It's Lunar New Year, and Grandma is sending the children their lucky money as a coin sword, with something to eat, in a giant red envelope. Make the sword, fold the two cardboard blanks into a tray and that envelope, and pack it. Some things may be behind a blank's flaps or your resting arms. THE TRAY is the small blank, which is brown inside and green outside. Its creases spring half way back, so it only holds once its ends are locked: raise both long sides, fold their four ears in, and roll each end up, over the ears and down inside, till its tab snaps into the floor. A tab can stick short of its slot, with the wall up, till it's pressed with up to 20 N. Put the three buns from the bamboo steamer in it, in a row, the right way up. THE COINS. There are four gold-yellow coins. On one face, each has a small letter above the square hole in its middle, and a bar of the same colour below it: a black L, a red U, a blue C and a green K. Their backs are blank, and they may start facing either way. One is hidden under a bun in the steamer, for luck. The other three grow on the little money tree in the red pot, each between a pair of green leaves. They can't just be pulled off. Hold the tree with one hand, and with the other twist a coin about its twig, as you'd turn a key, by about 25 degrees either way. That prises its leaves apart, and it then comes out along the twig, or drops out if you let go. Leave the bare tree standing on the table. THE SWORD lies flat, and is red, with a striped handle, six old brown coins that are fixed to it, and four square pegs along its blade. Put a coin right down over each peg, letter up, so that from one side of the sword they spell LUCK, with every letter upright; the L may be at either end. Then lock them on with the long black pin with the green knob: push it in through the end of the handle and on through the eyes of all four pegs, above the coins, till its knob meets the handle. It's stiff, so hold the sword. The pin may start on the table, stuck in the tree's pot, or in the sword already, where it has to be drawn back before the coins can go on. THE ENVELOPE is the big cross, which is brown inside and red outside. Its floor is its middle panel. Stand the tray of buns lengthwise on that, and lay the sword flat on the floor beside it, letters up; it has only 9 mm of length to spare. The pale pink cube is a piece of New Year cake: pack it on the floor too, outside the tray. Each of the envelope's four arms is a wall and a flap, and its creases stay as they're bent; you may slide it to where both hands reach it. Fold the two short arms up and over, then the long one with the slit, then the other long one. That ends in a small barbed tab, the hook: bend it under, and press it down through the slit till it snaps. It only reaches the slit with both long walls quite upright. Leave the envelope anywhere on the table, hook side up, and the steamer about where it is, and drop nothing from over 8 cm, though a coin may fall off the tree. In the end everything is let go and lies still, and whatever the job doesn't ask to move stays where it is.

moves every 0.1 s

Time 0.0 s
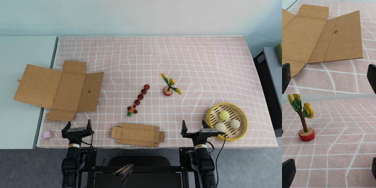C570 R569721296496537593600504503099 L415725294491540591599499510100

R500500502494500499500 L500500502494500500460
R500500504488501498500 L500501504488500499460
R500498513481501496500 L500498512480500499460
R499495521478502495500 L500495520477500499475
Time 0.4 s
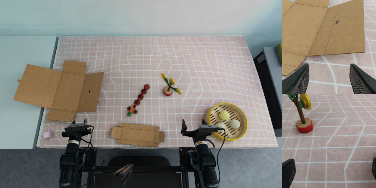C570 R569723297497549587600503502099 L415726295491552585599500510052

R489496525478495492500 L508496529475506502488
R478498525480488489500 L516498534475513504500
R464502507487475486500 L533502523478525508500
R456505488493466485500 L546506509481536511500
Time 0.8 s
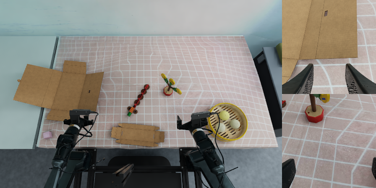C570 R560722303489568572598494521099 L421725304500576566599507492041

R453507476496459484500 L553509496482542511500
R454507472497457484500 L553510490482544512500
R456504473497456483500 L552508489482544512500
R456503473496457483500 L550508488482544511500
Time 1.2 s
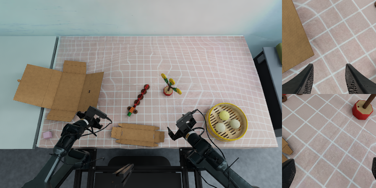C570 R544725295469576558574481565099 L437728302516588544581514444041

R455504472494457481500 L550508488483545510500
R455506471493457480500 L550508487483546509500
R453507469493457480500 L552508486483546507500
R450509467493457480500 L554508485483546506500
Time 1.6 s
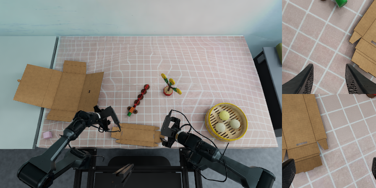C570 R528727285464587534529476593099 L453731299521596516541506409041

R459517473492468481500 L559510483483546504500
R470524479492478482500 L562512482484547503500
R485518489494489488500 L548523484484533504500
R494509495497495494500 L532533486485520507500
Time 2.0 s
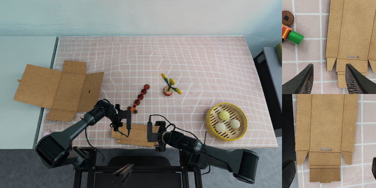C570 R518734279474595518501481598099 L471736296518598490497491400041

R498502498499498498500 L515525490489509506500
L507513494494504503500
L503503496497502501500
L503500496
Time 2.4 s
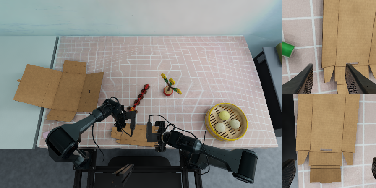C570 R518734278474595518500482598099 L473741295514598484493485401041

L503500495
L502501495
L502501495
L502501495
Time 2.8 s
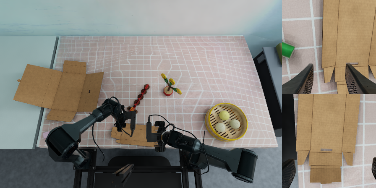C570 R518734278475595517500482598099 L474741295514598484493485401041

L502501495
L502501495
L501501495
L501501496
L501500498
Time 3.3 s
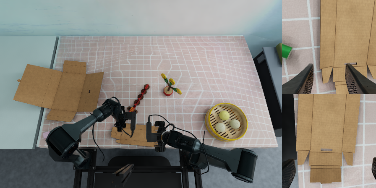C570 R518734278475595517500482598099 L474741294513598483492484402041

hold
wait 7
L500512499
L499524497500501500500
L499528498
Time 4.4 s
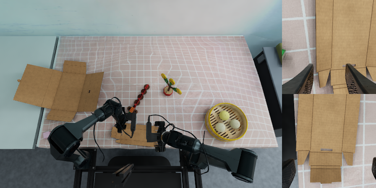C570 R518734278475595517500482598099 L473745292512597480491481402041

L500527501
L501521502
L500517502
L500513502
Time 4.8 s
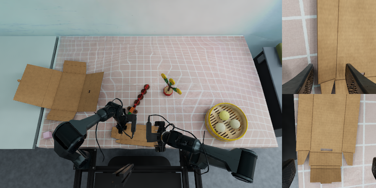C570 R518734278475595517500482598099 L474751293513597481491482402041

L499511501
L499509501
L498508500
L498508500501500500460
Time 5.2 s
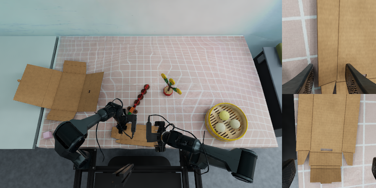C570 R518734278475595517500482598099 L474752293513597481490483402033

L498508500501499500460
L497507499500499500476
L495509497500499501486
L495510498500499501487
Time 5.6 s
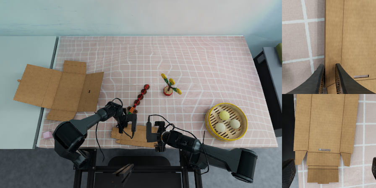C570 R518734278475595517500482598099 L475751293514597482490483402014

L495510498500499502487
L495510498500499502487
L495509498
L495508498
L495503498
L495499498
L495496498
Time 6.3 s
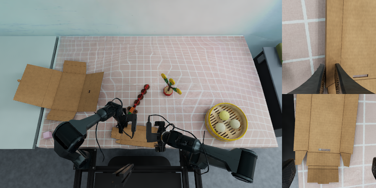C570 R518734278475595517500482598099 L475750293515597481490483402012

L496493499500499501489
L496494499501500501491
L496495500501500501492
L496497501501500501514
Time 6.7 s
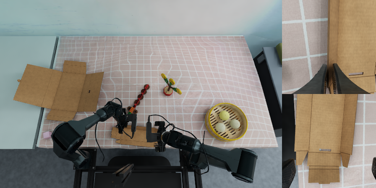C570 R518734278475595517500482598099 L475749293514597480491482402008

L496499501502500501515
L496502502502500501534
L497505502502500501525
L497504502502500501511
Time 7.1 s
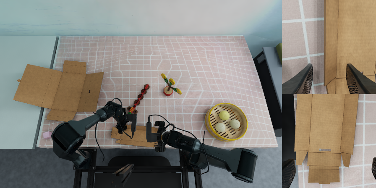C570 R518734278475595517500482598099 L474749293514597480490482402043

L497504502
L496504501
L496504502
L496504502
L497503502
L497503502
L497503502
L497503502
L497503502
L497503502
L498502501
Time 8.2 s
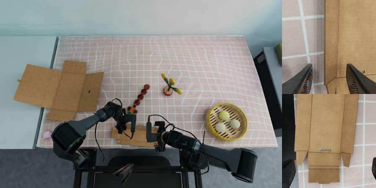C570 R518734278475595517500482598099 L474750293513597481490482402043

hold
hold
hold
L499503497500499500489
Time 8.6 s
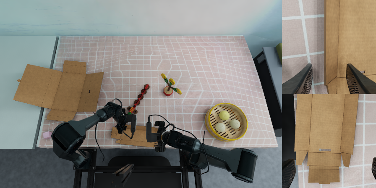C570 R518734278475595517500482598099 L474750293513597482490483402041

L499505494500500500489
L500504495500500500488
L501502498500500499493
hold
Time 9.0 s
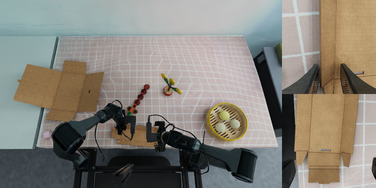C570 R518734278475595517500482598099 L473751291512598482490483402027

hold
hold
hold
hold
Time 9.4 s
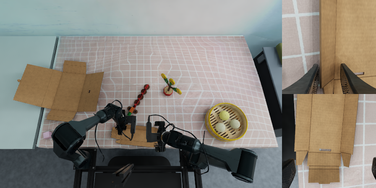C570 R518734278475595517500482598099 L473751291513597482490483402027

hold
L500499500500499500473
L500499500500499500473
L500499500500499500488
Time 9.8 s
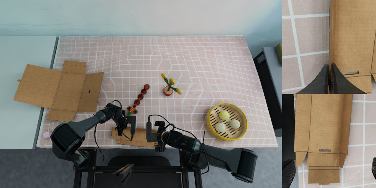C570 R518734278475595517500482598099 L473750290514597479491481402002

L500504505
L500504506
L500504506
L499498503
L499491501
L499490501506498500499
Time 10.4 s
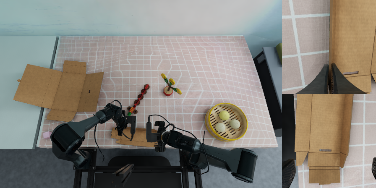C570 R518734278475595517500482598099 L473749290514597480491481402003

L499490500510498500499
L500493501517497499499
L501495502522496499499
L501496503525495499499
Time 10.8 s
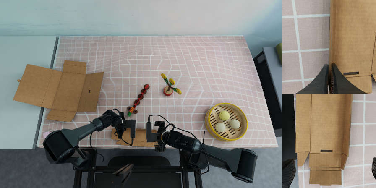C570 R518734278475595517500482598099 L473748288514599498495498400003

L501497505526495499499
L502497505525495498499
L502497505525495498499
R495506500 L502497504524496498499
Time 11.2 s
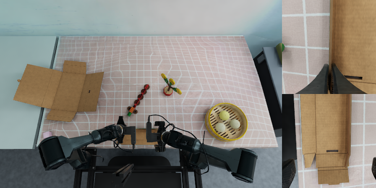C570 R518734278475595517500482598099 L473748289513596525499526403003

R491510500 L502497504522497499499
R490509500 L502497504515498499499
R490508501 L501498504513498499499
R491508501 L499500502511499500499
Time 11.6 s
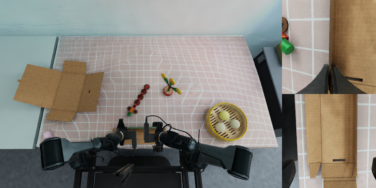C570 R515737278475596516499483599099 L474748289515590540501541409003

R492508502 L498501502511499501499
R492507502 L498502502510499501499
R495505501 L498501502507499501499
R497502501 L498503502504499501499
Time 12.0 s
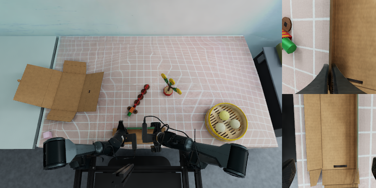C570 R513739278475595516499483599099 L474748289515586549502549413003

L498506503
L498508502
L499506502
L500504501
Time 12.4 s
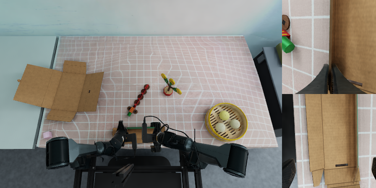C570 R513739278475595517500483598099 L474750289514585550503550414003

L500502501
hold
hold
hold
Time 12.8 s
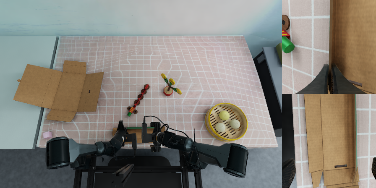C570 R512739278474595517500482598099 L474750289514585550502550414003

hold
hold
hold
hold
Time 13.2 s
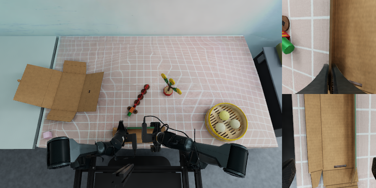C570 R512739278474595517500482598099 L474750289514585551502551414003

hold
R504512501500499499500
R507523503500497499500
R505526503
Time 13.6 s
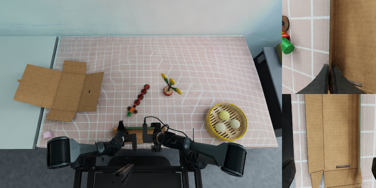C570 R514744278475596516498483598099 L474750289514585551502551414002

R502523503
R499516502
R499512502
R500507502 L499499501494500500499
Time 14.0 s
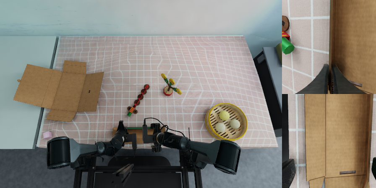C570 R514749278475595516496482598099 L474750290514585550501551414003

R500503502 L499498503487500500499
R501501504500501501494 L500498503482501500499
R501501506499501500494 L500498502481501499499
R501501505499501500491 L500498502482501499499
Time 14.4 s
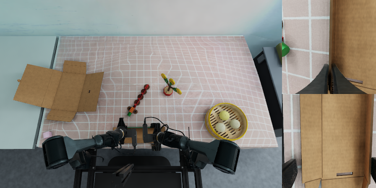C570 R514750280474595517497482598093 L474750290515593534501534406003

R501501504500500499494 L500498502482501499499
R501500503498501499495 L499498502482500499499
R501499503496501499500 L500498502481500499499
R502497503493500498493 L500498501481499500499
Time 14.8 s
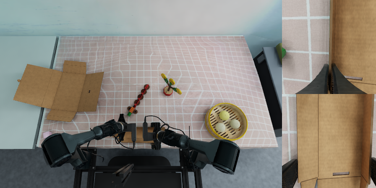C570 R513749281473595515499484599091 L474750292515598515498516401003

R502496503490499498493 L500498500480499500499
R502496503489498498490 L499498499485498500499
R502496502489496498493 L499499497491497500499
R502498501491497498494 L499499498496497500499
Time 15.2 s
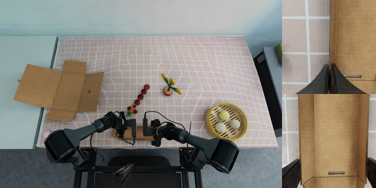C570 R514748283474596505499494600081 L474750292515599503500503400003

R501499501493498499500
R500500502494499499491
R501501502495499499493
R501502501496499499500 L499498499498499500521
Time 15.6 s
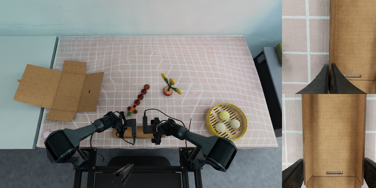C570 R514748284474597501498499600073 L474750291515599502500502400006

R501503500 L500498499498500500521
R501507500 L498490500499500496513
R500510500 L498481503501500492500
R501511499 L497475504502500490500
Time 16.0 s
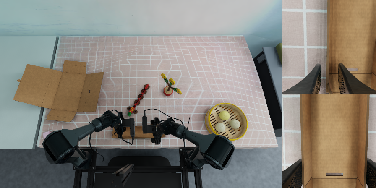C570 R513750284475597499497500600073 L472748291517599499501499400022

R501510499 L497472503502500489500
R502507499 L494478496502500491500
R502504498 L493486490502500494500
R502502498 L493491488502500497500
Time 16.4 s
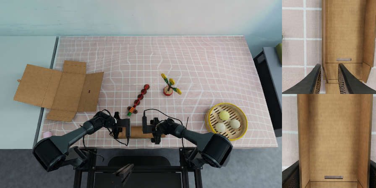C570 R513752284475597499497500600073 L469744288523597498501498400022

R502502498 L497493493502500497500
R502502498 L498493495503500497500
R502502498 L499493496503500497500
R502502498 L499493495503500497500
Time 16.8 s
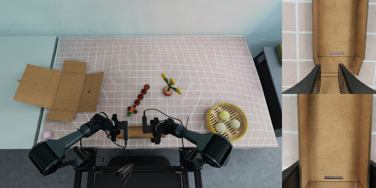C570 R513752284475597499497501600073 L467743285523597498501498400022

R502502498 L500493496503500498500
R502502498 L500493495502500498500
R502502498 L499494495502500498500
R502501498 L499494497503500498500
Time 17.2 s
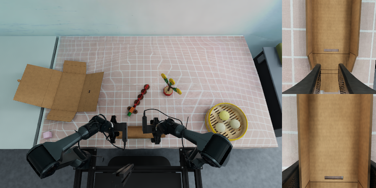C570 R513752284474597498497501600073 L465743283523597498502498400022

R502501498 L501494499503500498540
R502501498 L502494501503500498540
R502501498 L503494503503501498540
R502501498 L503495503503501498528
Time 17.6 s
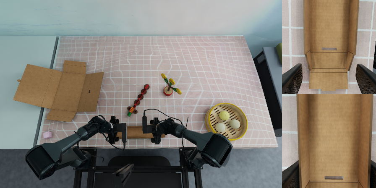C570 R513752284474597498497501600073 L465743283523597498502498400075

R502501498 L503494503503501498515
R502501498 L503494503503501498500
L503495503503501498500
L503495503503501498500
L503494503503501498500
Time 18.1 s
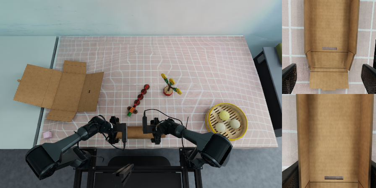C570 R514752284475597498497501600073 L465743282523597498502498400084

L503494503503501498500
L503495503503501498500
R499499501 L503495503503501498500
L503494503503501498500
L503494503503501498500
L503495503503501498500
L503495503503501498500
L503494503503501498500
L503494503503501498500
L503495503503501498500
L503494503503501498500
L503494503503501498500
L503494503503501498500
L503494503503501498500
L503495503503501498500
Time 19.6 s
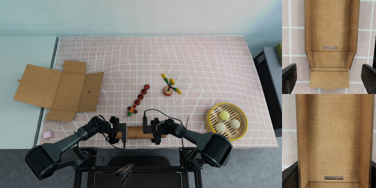C570 R514752284475597498497501600073 L465743282523597498502498400084

L503496503503501498500
L502497503502501498500
L502497503
L502497502
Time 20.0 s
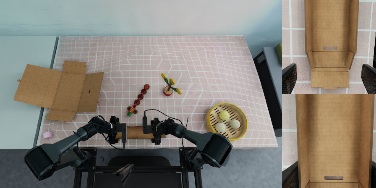C570 R514752284475597498497501600073 L465742282524597499501499400084

L502497502
L502498503
L502498503
L502498502
L502498502
L502498503
R499500501501500501491 L500505501
R500500501501500501491 L498512500
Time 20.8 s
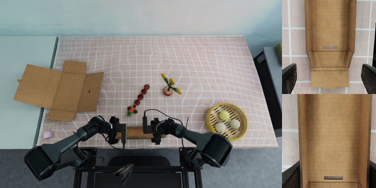C570 R514752284475597498497501600069 L465743282524597498500498400084

R500500500500500500495 L497518498
R500500500500500500495 L498521500
R500500500500500500495 L501515502
R500500500500500500505 L503507505502498499500
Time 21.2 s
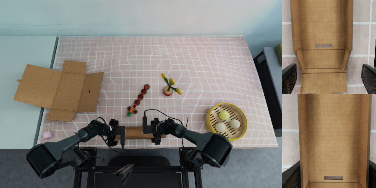C570 R514752284475597498497501600069 L464748280524597498499498400084

L505502506502498499480
L506501505502498499480
L507501505502498499471
L508501505501499499479
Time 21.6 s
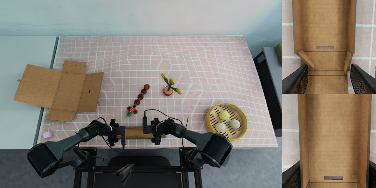C570 R514752284475597498497501600069 L464749280524597499500498400050

L507501505501499499472
L507500505502500499481
L506499506502499499486
L506498507502499498493
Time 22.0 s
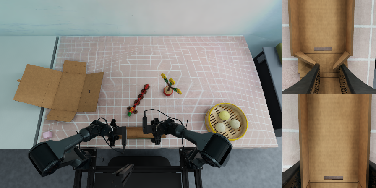C570 R514752284475597498497501600069 L465749280524597498500498400023

L506498507502499498500
L505499507
L505499507502499499500
L505499507502499499500
L500497507502499498525
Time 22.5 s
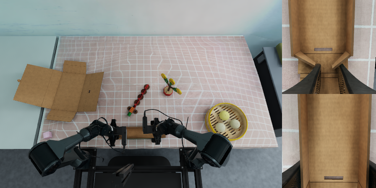C570 R514752284475597498497501600069 L465749280524597498500498400022

L495497507502499498525
L496492507503499498513
L499488506503499497500
L501486505502499496500
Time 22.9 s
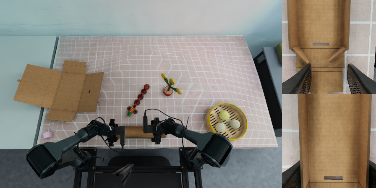C570 R514752284475597498499501600069 L463748280524597498500498400046

L501486506502499497500
L502486506502499497500
L502487506502499497500
L501487505502499497500
